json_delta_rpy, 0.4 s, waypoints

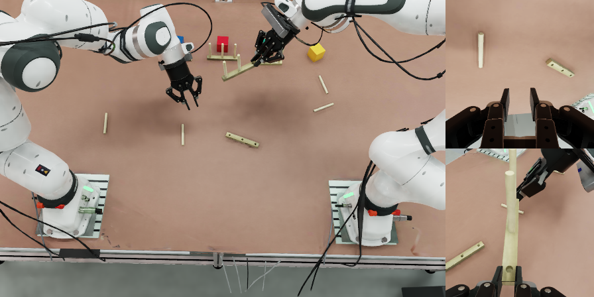R 429 -118 242, -34 61 -72, 87 48 -1, 17. L 311 105 139, -51 -34 -79, 34 -92 18, 29. Camera -315 0 1169, 40 -1 -91, 2 -100 2

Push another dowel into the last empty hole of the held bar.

{"right": {"position": {"x": -1.6, "y": -1.0, "z": 0.4}, "rotation": {"roll": 3.6, "pitch": 1.3, "yaw": 0.4}, "grip": 0.00}, "left": {"position": {"x": -49.2, "y": 31.9, "z": -31.2}, "rotation": {"roll": 11.1, "pitch": -19.2, "yaw": -8.9}, "grip": 0.34}}
